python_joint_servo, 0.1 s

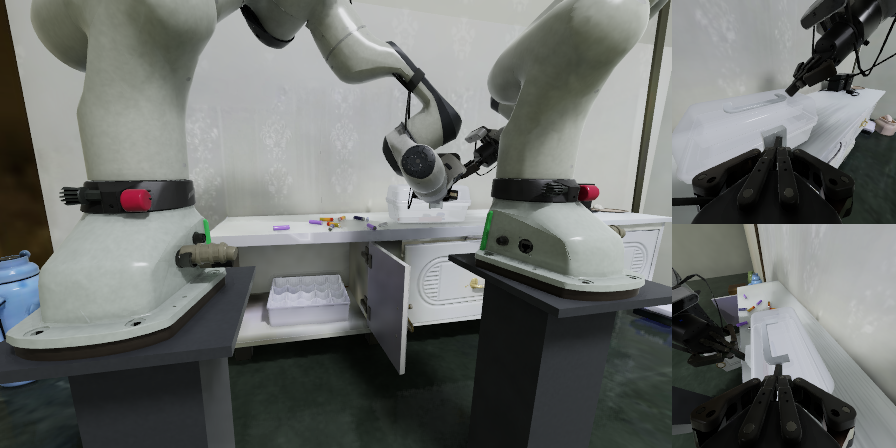R joints -106 43 68 -129 8 127 -113, 460 -461 468, 23 73 -65, 95 -32 -3, 0. L joints -37 48 -31 -108 150 126 -145, 384 -366 411, 73 -61 -31, -64 -76 0, 0. Camera -405 121 498, 96 -19 -19, -19 -98 0
right.servo_j([-1.843, 0.754, 1.195, -2.247, 0.132, 2.224, -1.973])
right.gripper.move(0.000)
left.servo_j([-0.647, 0.835, -0.540, -1.893, 2.611, 2.192, -2.526])
left.gripper.move(0.000)

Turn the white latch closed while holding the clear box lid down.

right.servo_j([-1.836, 0.744, 1.187, -2.268, 0.107, 2.262, -1.993])
left.servo_j([-0.643, 0.788, -0.546, -1.953, 2.596, 2.183, -2.516])
